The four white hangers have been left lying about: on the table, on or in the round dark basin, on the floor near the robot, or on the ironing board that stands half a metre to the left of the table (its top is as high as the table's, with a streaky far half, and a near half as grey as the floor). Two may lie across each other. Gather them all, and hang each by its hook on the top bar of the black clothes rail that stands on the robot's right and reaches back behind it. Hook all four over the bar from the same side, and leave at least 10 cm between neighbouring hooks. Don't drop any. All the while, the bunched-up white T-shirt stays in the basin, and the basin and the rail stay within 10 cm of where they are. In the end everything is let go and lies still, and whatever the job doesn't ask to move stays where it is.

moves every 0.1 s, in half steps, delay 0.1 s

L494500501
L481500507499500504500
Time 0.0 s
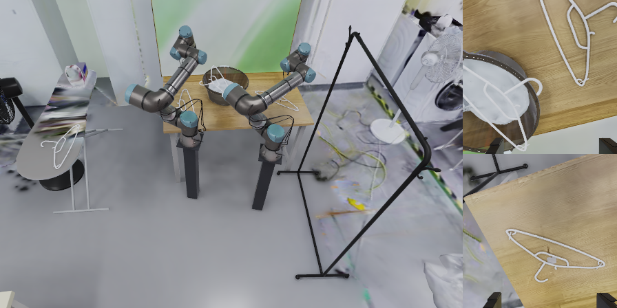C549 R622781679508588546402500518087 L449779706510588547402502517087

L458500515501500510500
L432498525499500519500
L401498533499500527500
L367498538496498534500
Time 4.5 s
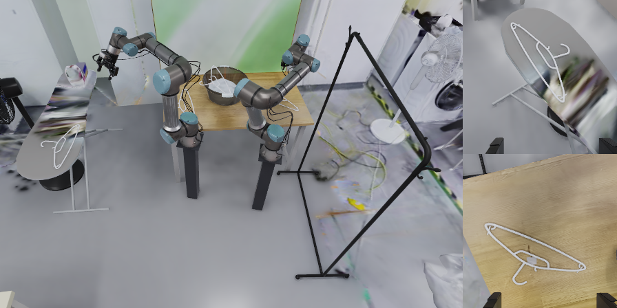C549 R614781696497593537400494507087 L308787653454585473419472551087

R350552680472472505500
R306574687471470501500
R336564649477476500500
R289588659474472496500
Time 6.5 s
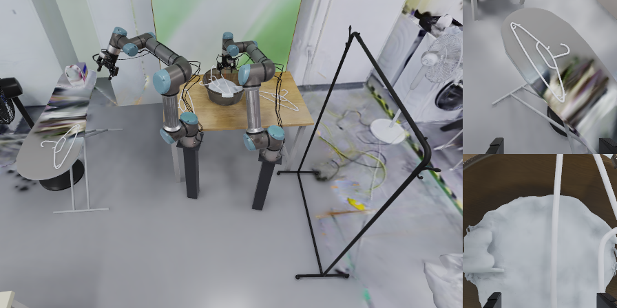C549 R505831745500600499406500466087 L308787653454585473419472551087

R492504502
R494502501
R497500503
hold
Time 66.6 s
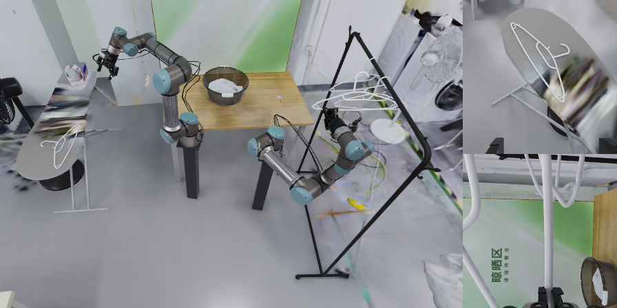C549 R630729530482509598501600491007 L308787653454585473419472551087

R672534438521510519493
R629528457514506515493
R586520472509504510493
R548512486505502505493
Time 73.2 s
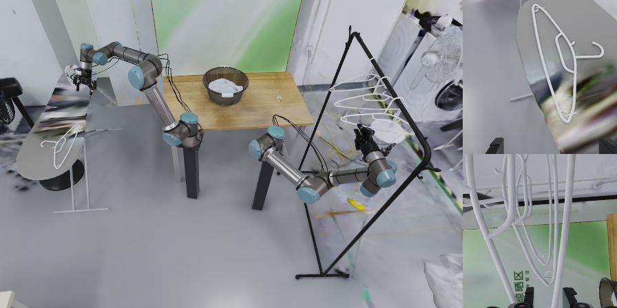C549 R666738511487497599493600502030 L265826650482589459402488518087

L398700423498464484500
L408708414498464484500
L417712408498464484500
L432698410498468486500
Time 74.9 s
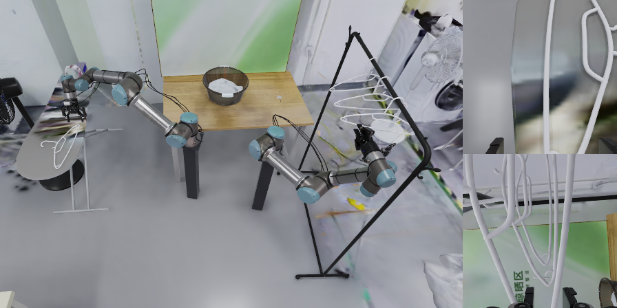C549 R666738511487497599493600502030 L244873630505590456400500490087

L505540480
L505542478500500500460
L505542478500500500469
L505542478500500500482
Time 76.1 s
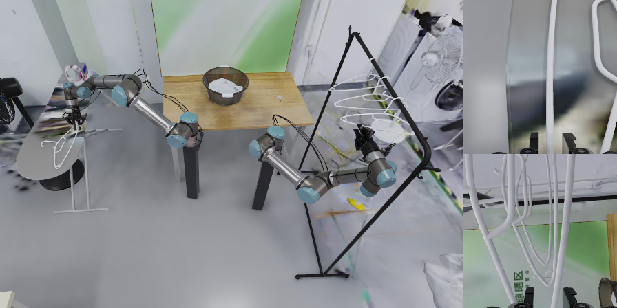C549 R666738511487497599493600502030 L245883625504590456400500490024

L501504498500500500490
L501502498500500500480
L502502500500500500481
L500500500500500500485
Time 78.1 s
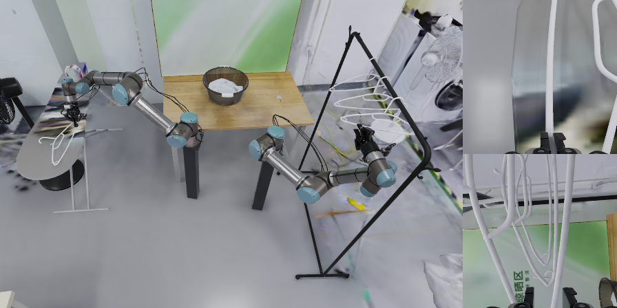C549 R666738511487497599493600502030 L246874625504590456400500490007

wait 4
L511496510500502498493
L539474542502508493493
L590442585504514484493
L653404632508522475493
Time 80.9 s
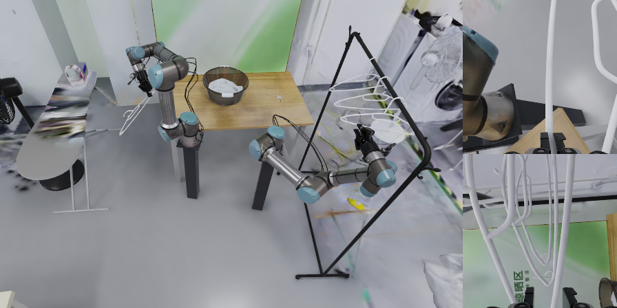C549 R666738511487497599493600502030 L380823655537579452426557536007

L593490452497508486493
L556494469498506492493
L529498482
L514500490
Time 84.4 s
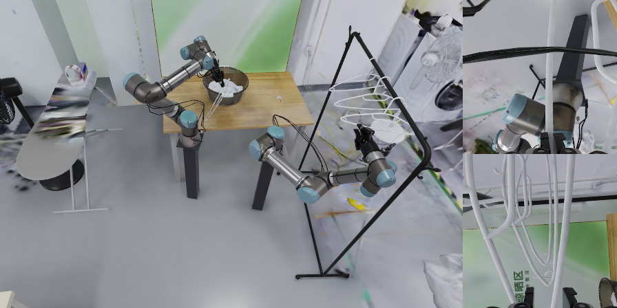C549 R666738511487497599493600502030 L503781637552566446551527582007

L517428366494546467493
L506448402494534475493
L501466438496522484493
L499480465498512490493
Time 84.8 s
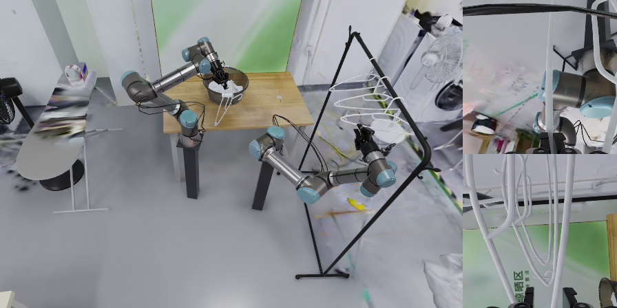C549 R666738511487497599493600502030 L506772620549557434570520569007

L499490482499506496493
L500494492
L501496496
hold
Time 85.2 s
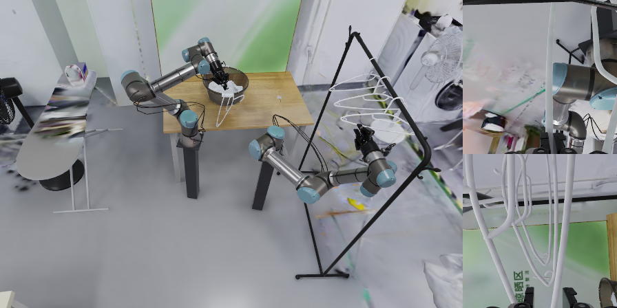C549 R666738511487497599493600502030 L506770616547555432573519566007

hold
hold
hold
hold
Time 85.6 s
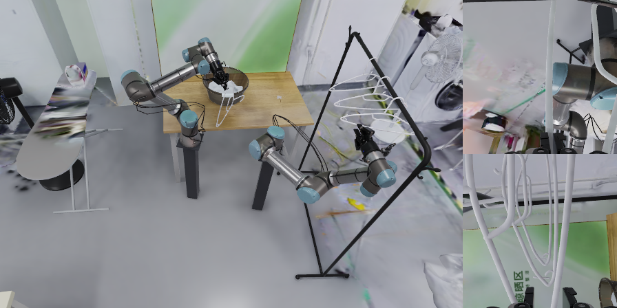C549 R666738511487497599493600502030 L506770616547555431573519566007

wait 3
L505498503501500498493
L521486509504502493493
L546466519509504485493
L578444532513508478493
L612420544517512469493
L648400553523514459493
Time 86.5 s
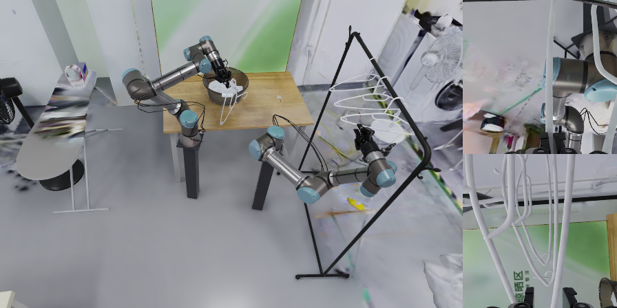C549 R666738511487497599493600502030 L512765619550555433575511565007

L683382561527518452493
L715370565531520443493
L674398551526516454493
L694394550528518449493
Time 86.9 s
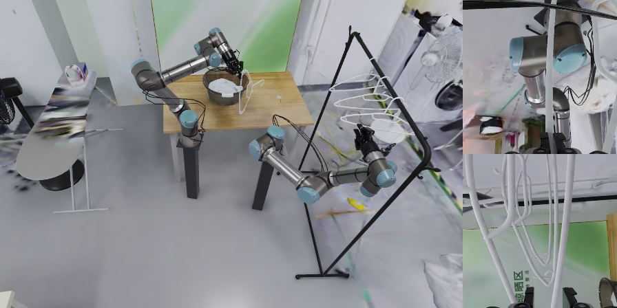C549 R666738511487497599493600502030 L531752625555552435579491560007

L715392549531520445493
L752386550535522435493
L706412539528518448493
L725414534530520441493
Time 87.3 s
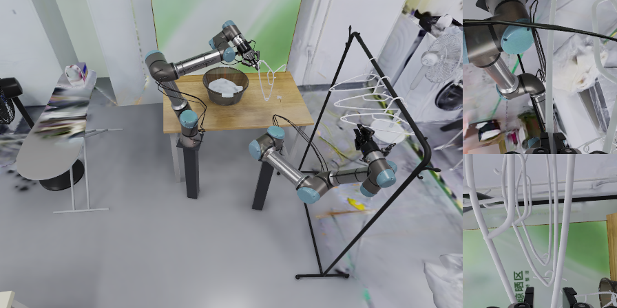C549 R666738511487497599493600502030 L560737632562546437578462550007

L740422526531520436493
L765426519533522428493
L712446512526518442493
L720456504528518439493
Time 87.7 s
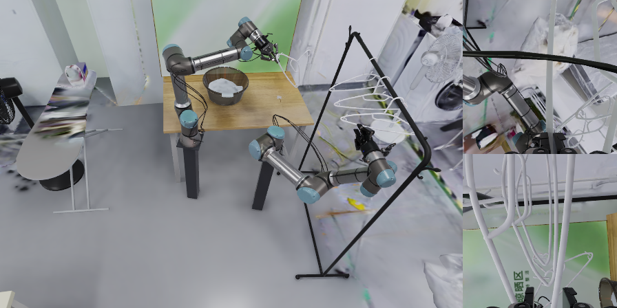C549 R666738511487497599493600502030 L588728636568537437568437537007

L721470493529518435493
L733480482530520431493
L735496473531520426493
L724512464531520426493
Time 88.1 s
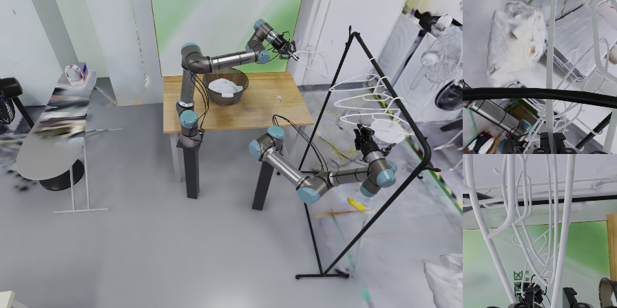C549 R666738511487497599493600502030 L611724635571527435554420525007

L704526457527518429493
L678536453525516434493
L649544452522514441493
L620544453518512450493
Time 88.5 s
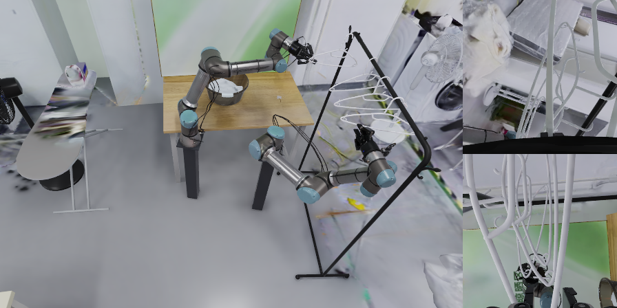C549 R666738511487497599493600502030 L639726630572512432526404510007

L591542460515508461493
L564534469510506473493
L540524479506504482493
L524516488503502489493
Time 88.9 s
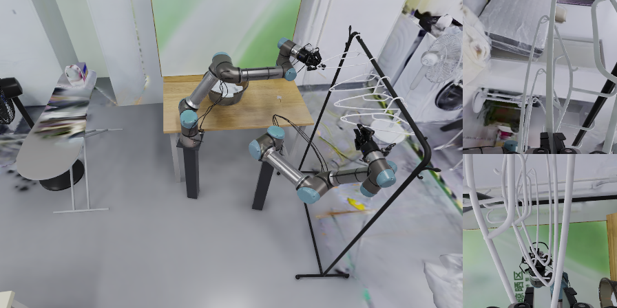C549 R666738511487497599493600502030 L648730626571505430512401504007

L513510493
L507506496
L503506497
L504504499
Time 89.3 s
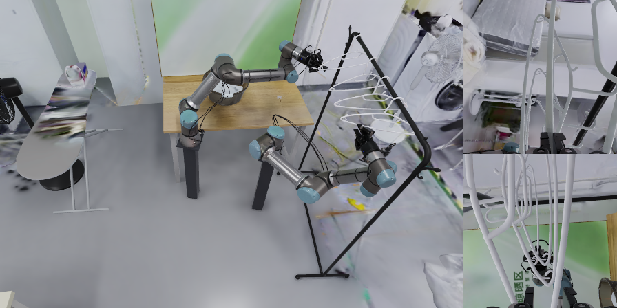C549 R666738511487497599493600502030 L650731625571503430508400503007

L502504500
hold
hold
hold
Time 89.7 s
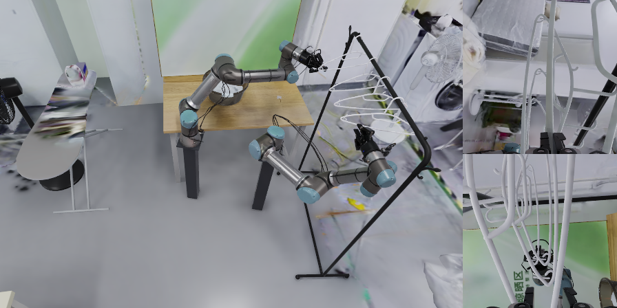C549 R666738511487497599493600502030 L650732625571503430508400503007

hold
L511502501
L523504502
L534504504
L543506506
L547506507
L549506506
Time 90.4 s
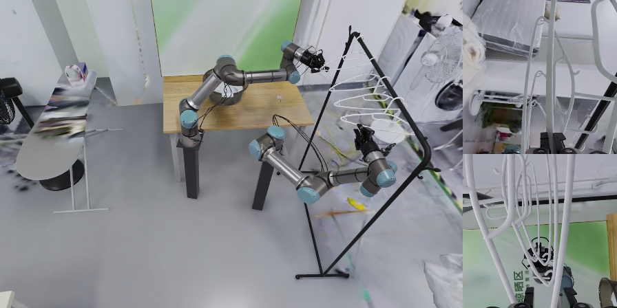C549 R666738511487497599493600502030 L654732625571503430508400503007

L538504505
L534512504
L532520502
L525522502
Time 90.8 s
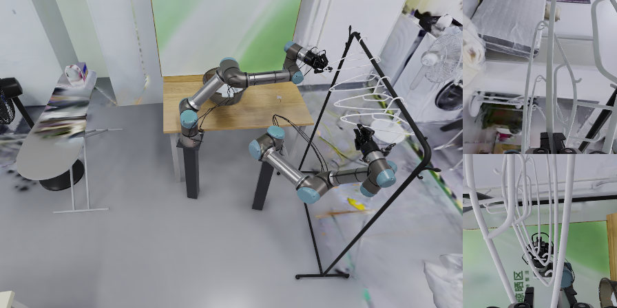C549 R666738511487497599493600502030 L659733626571503430508400503007

L519530501
L513536501
L506542500
L502536500
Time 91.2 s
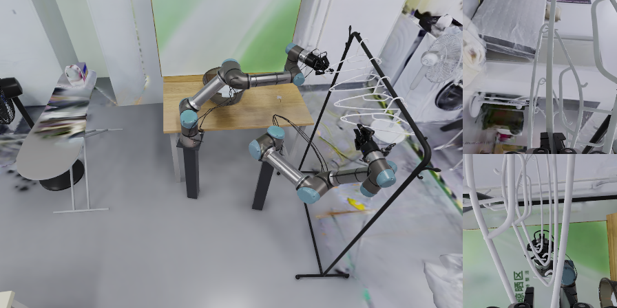C549 R666738511487497599493600502030 L662737626571503430508400503007

L502532500
L500524500
L500516500502500500523
L500510500502500500523
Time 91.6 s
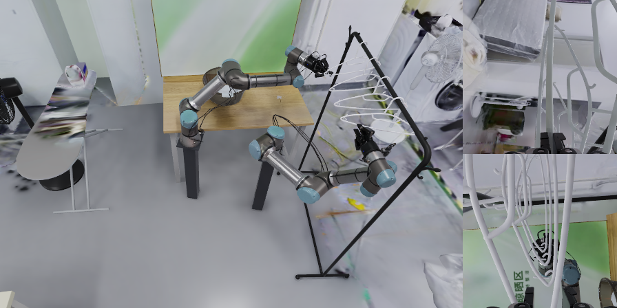C549 R666738511487497599493600502030 L662740626571503430508400503007

L500506500502500500523
L500502500502500500523
L490500509500500500514
L482498517
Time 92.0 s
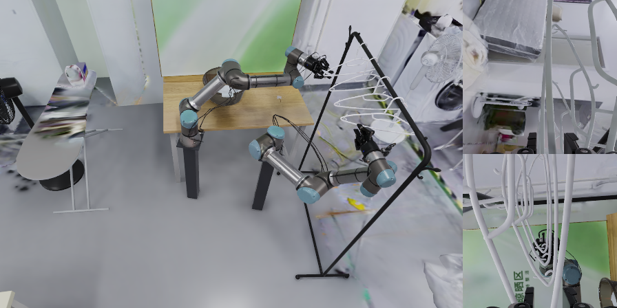C549 R666738511487497599493600502030 L662742626571504430508400502029

L473496525
L467494533
L465494534
L465496534
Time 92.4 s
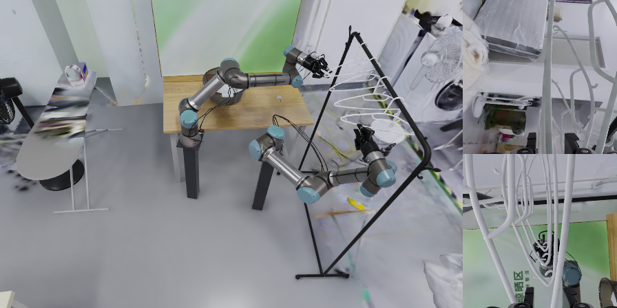C549 R666738511487497599493600502030 L660742628571504430508400502030

L469496531
L469490531
L469482531
L469476531
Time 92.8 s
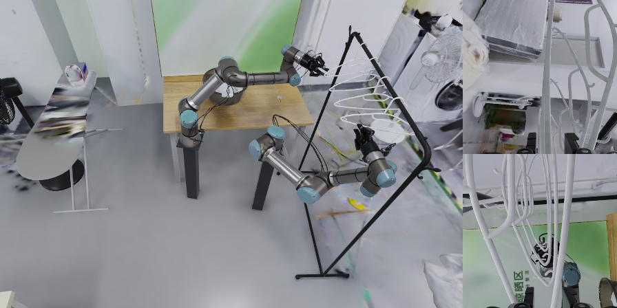C549 R666738511487497599493600502030 L655741632571504430508400503030

L469472531
L469472531
L469470531
L472474528
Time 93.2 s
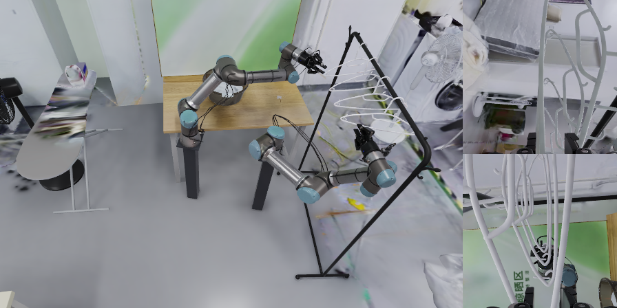C549 R666738511487497599493600502030 L652739635571504430508400503030

L479480522
L486486516
L490490511
L493494506
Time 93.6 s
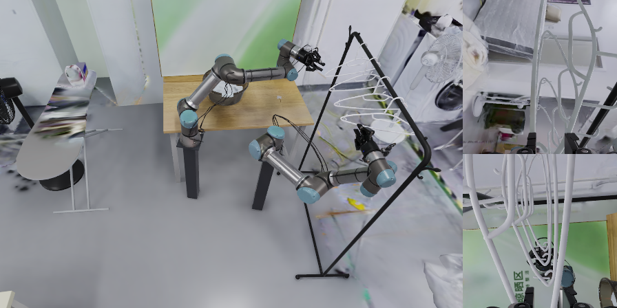C549 R666738511487497599493600502030 L650736638571504430508400503030

L497496503
L497496503
L499498502
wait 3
L504502530500496500500
L509506584500488500500
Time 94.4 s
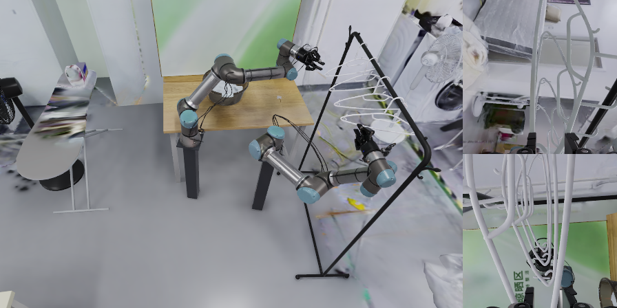C549 R666738511487497599493600502030 L649736639571504430508400503030

L512508612500484500500
L513512600500486502500
L510510572500490502500
L506508542500494502500
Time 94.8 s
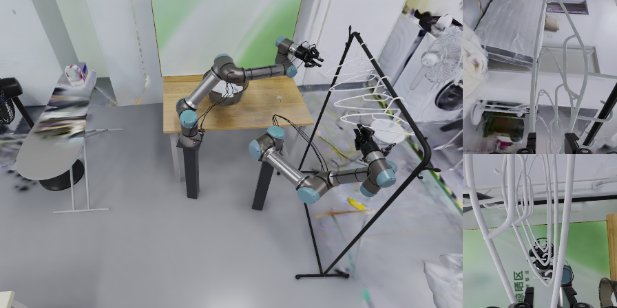C549 R666738511487497599493600502030 L650736649574504433508400503030

L505506521
L505506511
L505506505
L505506503
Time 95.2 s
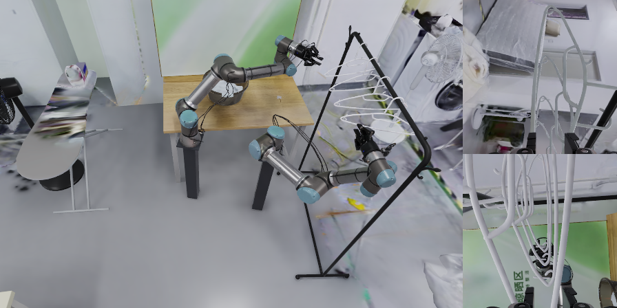C549 R666738511487497599493600502030 L650736653576504435508400503030

L502504500
hold
hold
hold
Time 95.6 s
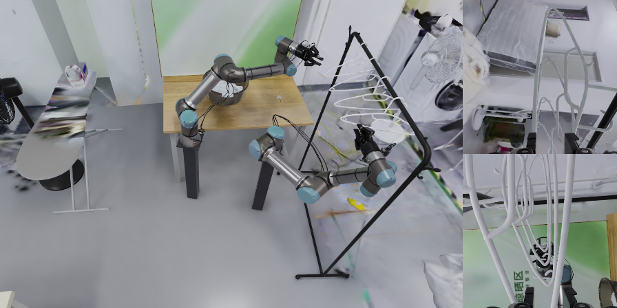C549 R666738511487497599493600502030 L651737653576504435508400503030

R491500473500514500500
R474498422504540499500
R463498394503552497500
R468496405504548499500
R476498430504534499500 L500496498
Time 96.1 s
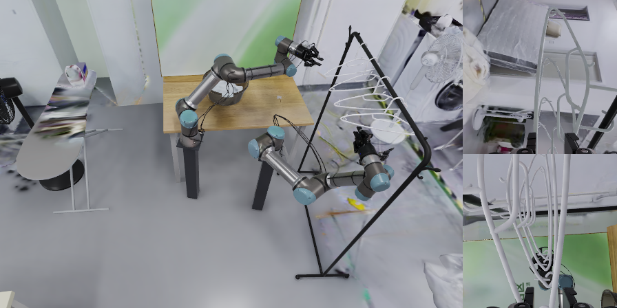C549 R664738505498496600493600504030 L651737653576504435508400503030

R486498460502520500500
R493498479502510500500
R497498488
R499498494
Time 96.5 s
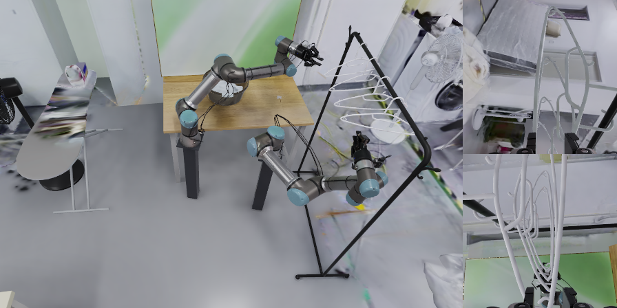C549 R662738499510495599494600505030 L651737653576504435508400503030

R499500496
hold
hold
hold
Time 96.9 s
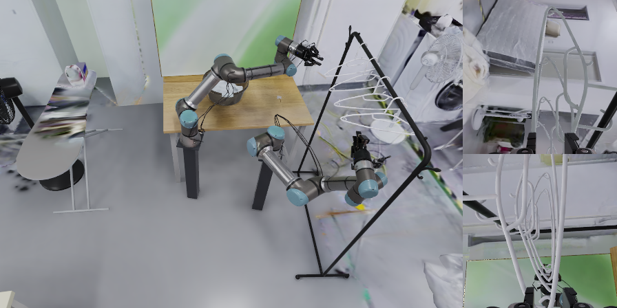C549 R661737498510495599494600506030 L651737653576504435508400503030

hold
hold
hold
hold
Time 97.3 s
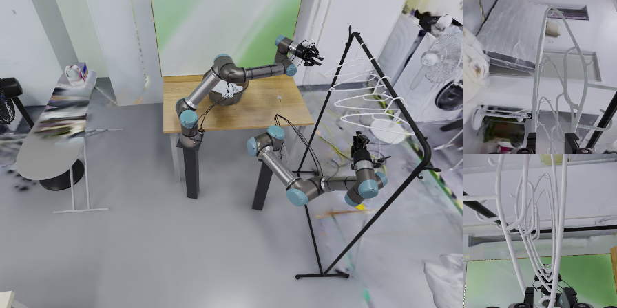C549 R662737498510495599494600506030 L651737653576504435508400503030

hold
hold
hold
hold
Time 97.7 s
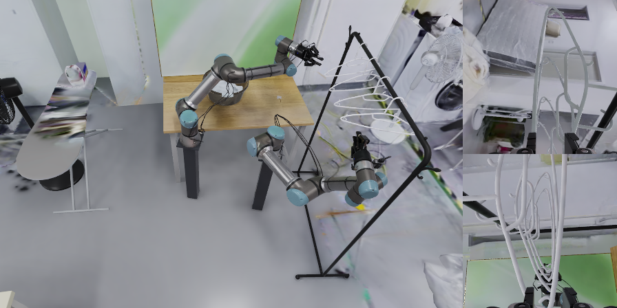C549 R662738498510495599494600506030 L651737653576504435508400503030

hold
hold
hold
hold
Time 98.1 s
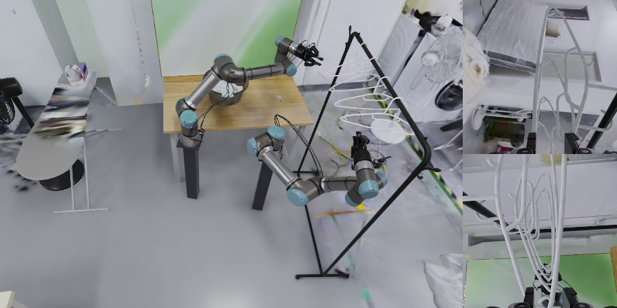C549 R662738498510495599494600506030 L651737653576504435508400503030

done
